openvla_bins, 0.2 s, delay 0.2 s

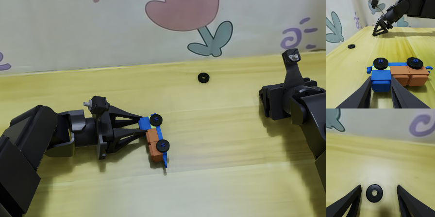R 249 -37 905, -18 -24 95, 97 -20 14, 58. L -49 37 835, 96 -10 28, 23 82 -52, 29. Camera 755, 0 -54 -84

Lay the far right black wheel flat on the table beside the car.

128 128 128 128 129 129 39 128 129 128 128 129 128 131
